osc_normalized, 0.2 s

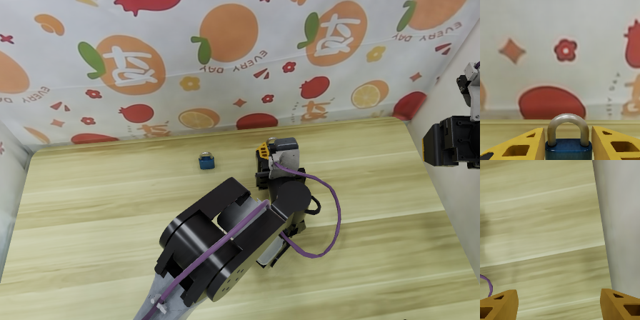R 265 -319 248, 41 -6 -91, -15 -99 0, 54. L 425 -82 74, 100 1 2, 1 -100 3, 28. Camera 1 39 695, 54 -6 -84, -11 -99 0

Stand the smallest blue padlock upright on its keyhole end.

[0.000, 0.000, 0.000, 0.000, 0.000, 0.000, -0.18, -0.002, 0.001, -0.033, 0.038, 0.021, 0.003, 0.61]
